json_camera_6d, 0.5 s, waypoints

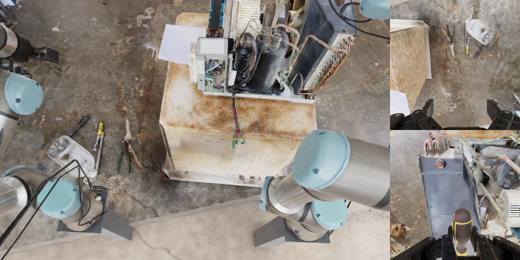R 436 -418 846, 3 -9 100, -100 -7 2, 31. L -471 -217 863, 1 -1 100, -100 -4 1, 88. Camera 998, 1 -45 -89
{"right": {"position": [0.436, -0.418, 0.846], "rotation": [-0.067, 0.994, 0.088, -0.997, -0.070, 0.025], "gripper": 0.031}, "left": {"position": [-0.471, -0.217, 0.863], "rotation": [-0.036, 0.999, 0.011, -0.999, -0.036, 0.006], "gripper": 0.088}}

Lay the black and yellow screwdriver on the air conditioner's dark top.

{"right": {"position": [0.447, -0.440, 0.897], "rotation": [-0.079, 0.993, 0.087, -0.996, -0.082, 0.032], "gripper": 0.000}, "left": {"position": [-0.471, -0.217, 0.863], "rotation": [-0.036, 0.999, 0.011, -0.999, -0.036, 0.006], "gripper": 0.088}}
